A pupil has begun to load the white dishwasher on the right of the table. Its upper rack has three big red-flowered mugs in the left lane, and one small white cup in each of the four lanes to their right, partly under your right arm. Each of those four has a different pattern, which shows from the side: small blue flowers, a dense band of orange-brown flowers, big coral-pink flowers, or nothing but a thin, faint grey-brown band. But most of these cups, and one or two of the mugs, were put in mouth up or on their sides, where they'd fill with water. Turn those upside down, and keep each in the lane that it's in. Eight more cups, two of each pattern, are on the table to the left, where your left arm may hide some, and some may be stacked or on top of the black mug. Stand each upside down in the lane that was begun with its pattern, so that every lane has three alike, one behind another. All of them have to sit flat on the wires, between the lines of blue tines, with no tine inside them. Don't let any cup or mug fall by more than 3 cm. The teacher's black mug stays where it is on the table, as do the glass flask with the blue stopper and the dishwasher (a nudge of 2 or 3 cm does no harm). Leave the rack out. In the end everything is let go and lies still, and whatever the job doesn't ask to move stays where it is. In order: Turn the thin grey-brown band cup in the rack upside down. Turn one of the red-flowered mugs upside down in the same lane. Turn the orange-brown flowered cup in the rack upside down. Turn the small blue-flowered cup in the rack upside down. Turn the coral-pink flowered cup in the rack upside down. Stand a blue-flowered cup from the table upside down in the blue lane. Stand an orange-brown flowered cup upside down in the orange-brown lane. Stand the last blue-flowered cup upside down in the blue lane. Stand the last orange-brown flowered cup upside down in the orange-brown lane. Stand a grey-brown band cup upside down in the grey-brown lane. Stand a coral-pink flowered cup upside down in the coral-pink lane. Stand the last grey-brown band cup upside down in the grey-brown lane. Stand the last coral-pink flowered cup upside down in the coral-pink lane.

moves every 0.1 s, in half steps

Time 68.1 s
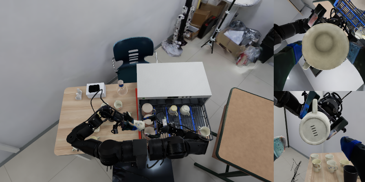C560 R503736324409458497496502600085e584730293 L495735323585544471492565575065e414716300

R464478498
R470484500
R478490503500500500500e498494524
R488494503e503490522
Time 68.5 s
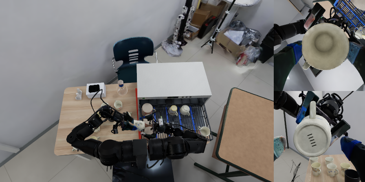C560 R498734324410457497496502600085e583731295 L495735323585544471492565575065e414716300

R496496500
R498496502
R498496500
R498496500
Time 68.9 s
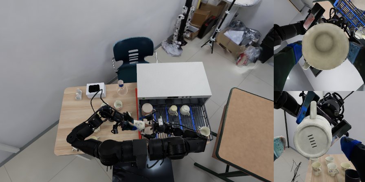C560 R498734324409458497496502600085e583730296 L495735323585544471492565575065e414716300

hold
hold
hold
R500500500502500500460
